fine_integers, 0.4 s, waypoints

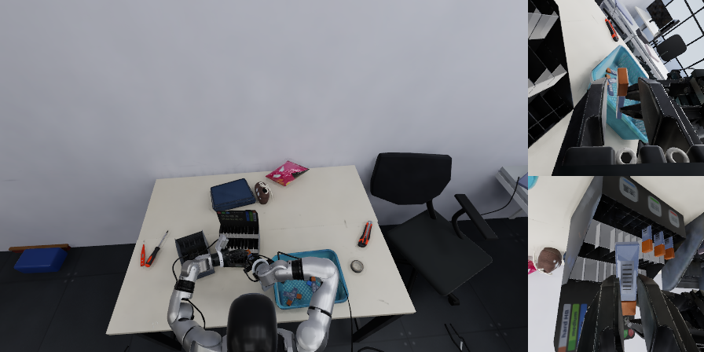R 302 14 145, 62 31 -72, -49 87 -5, 15. L 328 43 164, 25 -95 -18, -62 -30 73, 25. Camera -92 -32 1077, 67 -2 -75, -7 -100 -3
30165,1426,14505,-6330,22971,1903,1504,32815,4302,16426,17605,-4286,7209,2501

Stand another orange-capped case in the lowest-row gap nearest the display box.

30180,1385,14480,-6307,22980,1882,0,32953,3662,16182,17682,-4294,7160,0
